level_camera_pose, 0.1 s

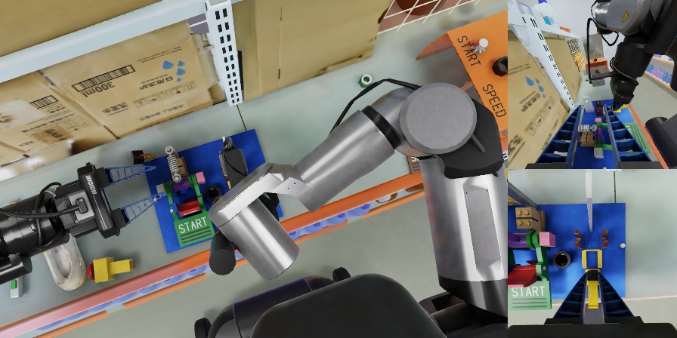R -21 814 89, -8 96 26, 95 0 30, 20. L -169 669 104, 91 12 39, 37 16 -91, 41. Camera 846, 0 98 19, 100 0 0
R495704272492596526595500530020 L458667276591512539537516409041

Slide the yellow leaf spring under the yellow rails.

R495704272492596526595500530000
